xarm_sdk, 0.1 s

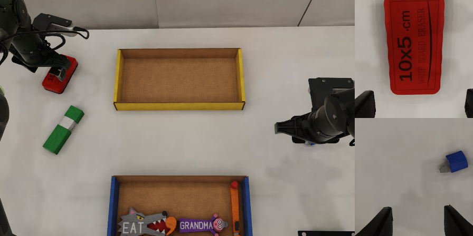R 268 -271 128, 17 0 -99, -1 -100 0, 40. L 463 333 73, 0 0 -100, -33 -95 0, 75. Camera -9 -11 857, 40 2 -92, 0 -100 -2
right.set_servo_cartesian([267.6, -270.6, 128.1, 179.8, -9.9, -0.3])
right.set_gripper_position(337)
left.set_servo_cartesian([462.6, 333.4, 73.4, -179.9, -0.1, -19.0])
left.set_gripper_position(639)

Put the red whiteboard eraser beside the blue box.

right.set_servo_cartesian([267.6, -270.6, 128.3, 179.8, -9.9, -0.3])
right.set_gripper_position(338)
left.set_servo_cartesian([465.9, 334.7, 55.0, -179.8, -0.3, -19.4])
left.set_gripper_position(645)
